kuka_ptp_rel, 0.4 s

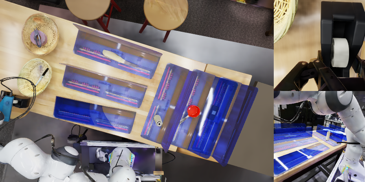R joints 47 48 15 -66 -13 113 -12, 426 631 34, 0 0 -100, -96 30 0, 52. Camera 650 -110 1101, -16 0 -99, 0 -100 0

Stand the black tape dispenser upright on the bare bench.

PTP_REL {A1 -0.03, A2 0.03, A3 0.08, A4 -0.14, A5 -0.09, A6 0.17, A7 0.09}
GRIP(11.0)
